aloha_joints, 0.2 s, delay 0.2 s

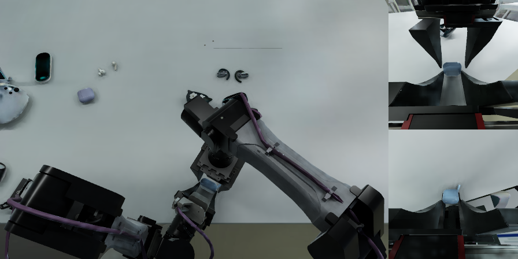R joints 62 143 135 -82 -1 73, 189 30 52, -2 -1 -100, -19 -98 1, 53. L joints -89 127 43 66 -79 -17, 171 36 23, 98 -17 -6, -17 -99 0, 45. Camera 4 2 706, 42 16 -89, 35 -94 -1
[-1.553, 2.213, 0.758, 1.152, -1.375, -0.300, 0.52, 1.083, 2.503, 2.352, -1.437, -0.009, 1.270, 0.61]

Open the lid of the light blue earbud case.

[-1.553, 2.213, 0.759, 1.152, -1.375, -0.300, 0.32, 1.080, 2.505, 2.347, -1.424, -0.003, 1.256, 0.61]
